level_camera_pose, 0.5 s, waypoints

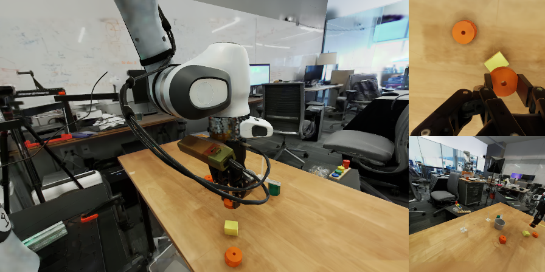R 48 290 371, 1 100 0, -63 1 78, 35. Camera 403, -2 31 95, 100 6 0
R512573343501600500437501578035

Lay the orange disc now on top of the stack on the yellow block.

R512575344499600500438500578000
